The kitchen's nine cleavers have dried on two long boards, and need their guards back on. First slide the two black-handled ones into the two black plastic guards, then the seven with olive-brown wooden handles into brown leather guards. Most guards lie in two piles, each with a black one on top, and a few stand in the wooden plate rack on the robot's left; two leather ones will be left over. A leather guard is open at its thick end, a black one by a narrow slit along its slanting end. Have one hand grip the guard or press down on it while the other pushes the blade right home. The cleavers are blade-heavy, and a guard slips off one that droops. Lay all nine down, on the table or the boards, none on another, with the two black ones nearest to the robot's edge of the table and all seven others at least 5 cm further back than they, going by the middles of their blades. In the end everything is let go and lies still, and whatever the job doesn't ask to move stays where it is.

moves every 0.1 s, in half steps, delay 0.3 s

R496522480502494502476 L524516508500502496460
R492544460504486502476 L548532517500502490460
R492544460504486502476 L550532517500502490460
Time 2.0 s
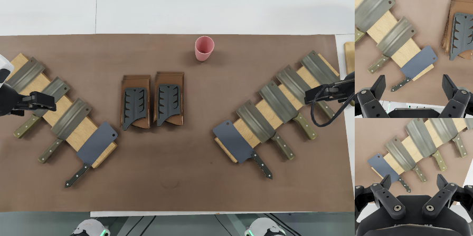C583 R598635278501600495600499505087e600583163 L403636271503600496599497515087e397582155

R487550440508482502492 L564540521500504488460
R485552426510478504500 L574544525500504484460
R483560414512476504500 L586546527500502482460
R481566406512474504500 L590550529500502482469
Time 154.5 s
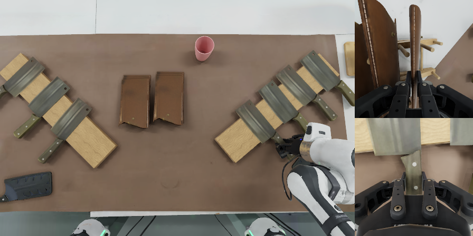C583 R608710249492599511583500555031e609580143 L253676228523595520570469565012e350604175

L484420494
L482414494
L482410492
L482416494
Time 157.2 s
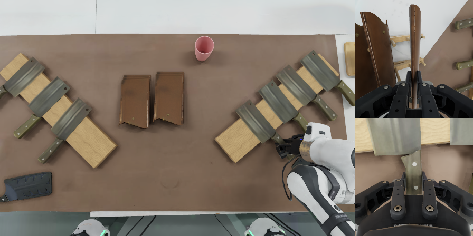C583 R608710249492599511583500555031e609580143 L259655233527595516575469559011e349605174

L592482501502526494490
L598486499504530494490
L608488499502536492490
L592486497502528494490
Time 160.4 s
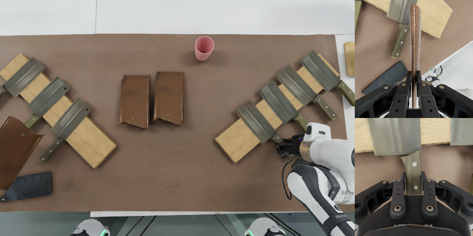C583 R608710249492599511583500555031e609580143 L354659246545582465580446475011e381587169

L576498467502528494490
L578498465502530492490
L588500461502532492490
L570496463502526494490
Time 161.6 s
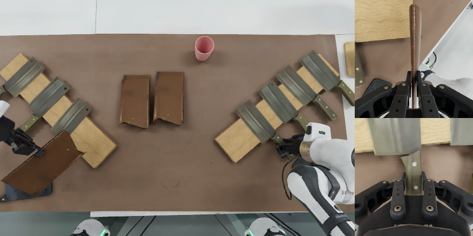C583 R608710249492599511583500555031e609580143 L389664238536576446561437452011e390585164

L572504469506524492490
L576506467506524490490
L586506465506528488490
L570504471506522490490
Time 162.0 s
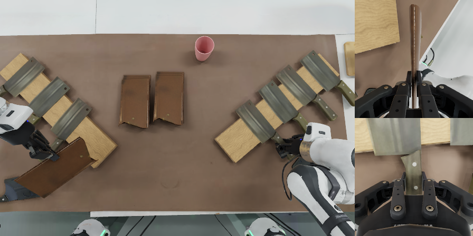C583 R608710249492599511583500555031e609580143 L401666234530574440552435445011e393584163

L576504471506522488490
L580504469506522486490
L592504467506524486490
L578500471506518486490
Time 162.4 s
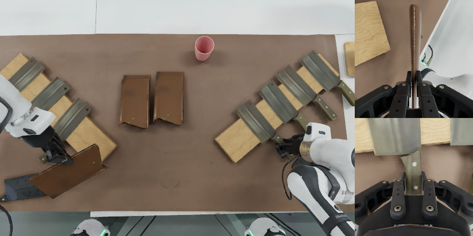C583 R608710249492599511583500555031e609580143 L410669231525573437544433440011e395584162

L582500471504520484490
L586502471504520482490
L596504469504522482490
L582502475504518484490
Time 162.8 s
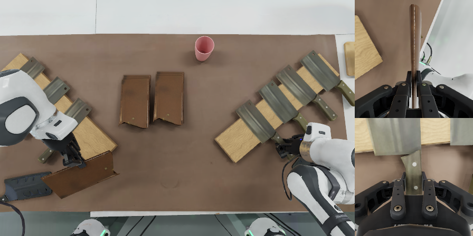C583 R608710249492599511583500555031e609580143 L421671227518572433534432435011e398584162

L584504475502518484490
L590506475500520482490
L598510473498522482490
L580508481498518484490
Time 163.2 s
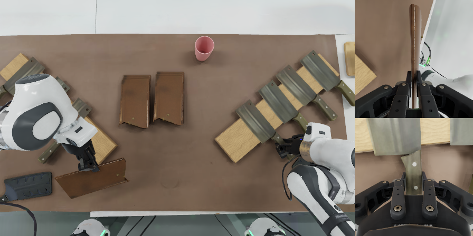C583 R608710249492599511583500555031e609580143 L431672224512572432526431432011e400584162

L582508481498518484490
L588508483498520482490
L586504485498518482490
L594504485498520482490
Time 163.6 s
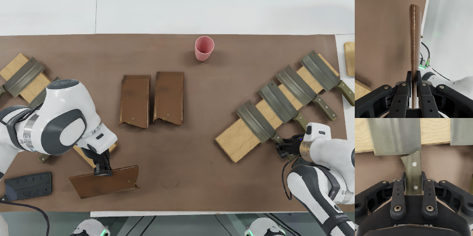C583 R608710249492599511583500555031e609580143 L443675220506571430515430430011e402585164

L594504487496520482490
L576500491496516482490
L568510497494512484490
L558516501492510484490
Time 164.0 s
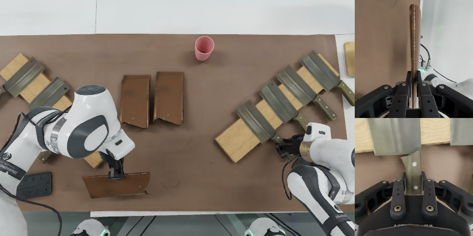C583 R608710249492599511583500555031e609580143 L452677217501570429506429430011e405586166

L548514503492506486490
L540516506492504486490
L532516508492502488490
L526516508494500488490
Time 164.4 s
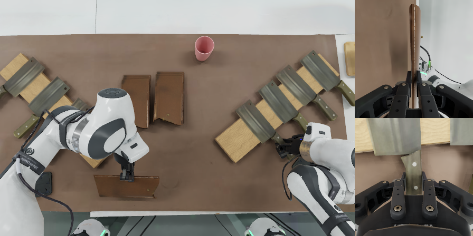C583 R608710249492599511583500555031e609580143 L459681215497568427499427432011e407588171

L524512508494500490490
L522506506496500490490
L522504506496500490490
L520504506496500490490
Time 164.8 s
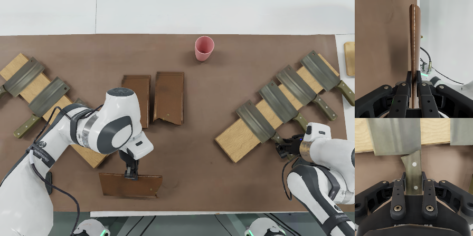C583 R608710249492599511583500555031e609580143 L460685216497566425499425434011e408589174

L520506508496500490490
L520506508496500490490
L518502508498500490490
L518496506498500490490
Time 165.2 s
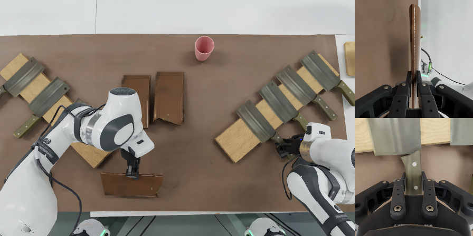C583 R608710249492599511583500555031e609580143 L460687216498565424498424435011e408590176

L518492506500500490490
L518490506500500492490
L516490506500500492490
L516490506500500492490
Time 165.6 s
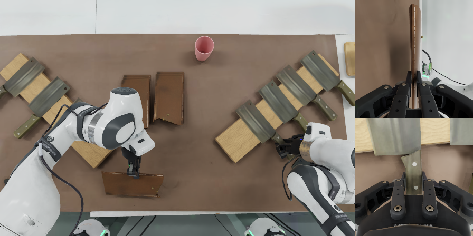C583 R608710249492599511583500555031e609580143 L460688216498564423498423436011e408591178

L516490504500500492490
L516490504500500492490
L516490504500500492490
L516490504500500492490
L516490504500500492490
L516492504500498492490
L512492502498498494490
L506496500
L504498500
L504498500
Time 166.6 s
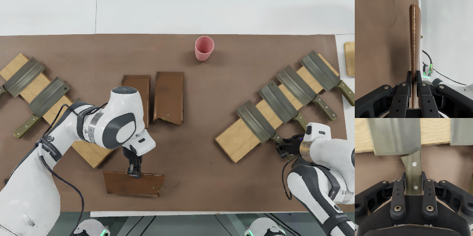C583 R608710249492599511583500555031e609580143 L462687217499564423496423436011e408591178

L504498500
L504498500
L504498500
L504498500
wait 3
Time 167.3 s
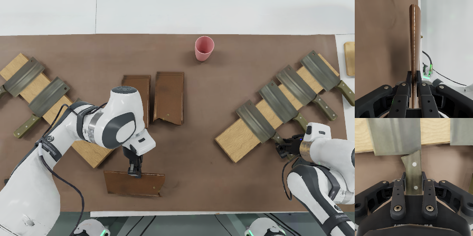C583 R608710249492599511583500555031e609580143 L462687217500564423496423436011e408591178

hold
hold
hold
L498508498
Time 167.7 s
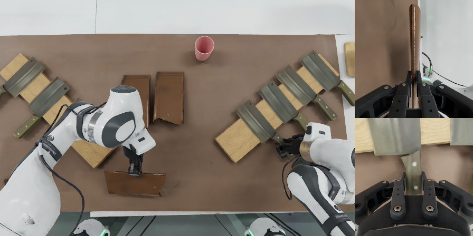C583 R608710249492599511583500555031e609580143 L463687217500564423495423436011e408592179

L500518500
L500528500496500500490
L500536502
L500540504
L500540506498500500490
L500534506
L500528506
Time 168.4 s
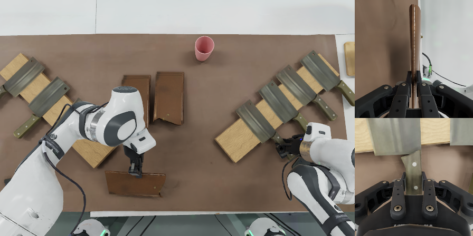C583 R608710249492599511583500555031e609580143 L463691217500561421495421439011e409593180

L500524506
L498520506
L498520506
L496522506
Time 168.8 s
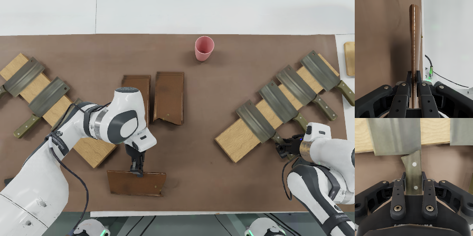C583 R608710249492599511583500555031e609580143 L463695217501560420495420440011e409595183

L496518506
L496516504
L496512504504502502516
L494510504504502502516
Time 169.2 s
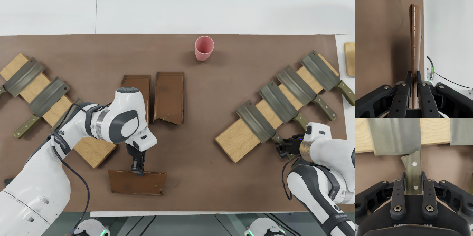C583 R608710249492599511583500555031e609580143 L463696217501560420495420440011e409595184

L494510504504502502516
L494510504504502502507
L494510504
L494510504
